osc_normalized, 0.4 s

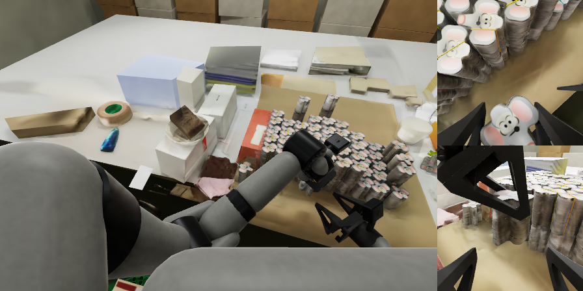R 368 -240 103, 87 48 -5, 48 -87 0, 68. L 430 -214 133, 31 -48 -82, -84 -54 0, 48. Base. Camera 63 60 645, 69 1 -72, 0 -100 -1

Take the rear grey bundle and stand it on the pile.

[0.045, 0.058, -0.019, -0.013, 0.016, 0.018, -0.53, 0.000, 0.000, 0.000, 0.000, 0.000, 0.000, 0.24, 0.000, 0.000, 0.000]
